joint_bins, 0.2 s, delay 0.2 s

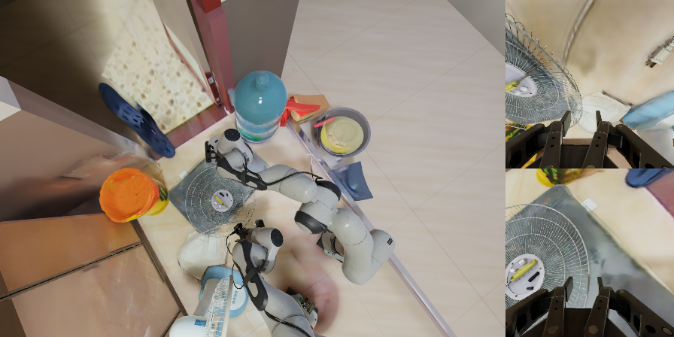R joints -9 58 11 -61 14 126 -53, 820 -181 112, 18 35 -92, 69 -71 -14, 44. L joints -44 9 16 -139 56 141 48, 488 81 122, 35 44 -83, -83 56 -5, 44. Camera 528 -131 1191, 10 -14 -99, -81 -59 0

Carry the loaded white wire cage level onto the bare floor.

128 128 128 128 128 128 128 127 128 128 128 128 128 128 128 129
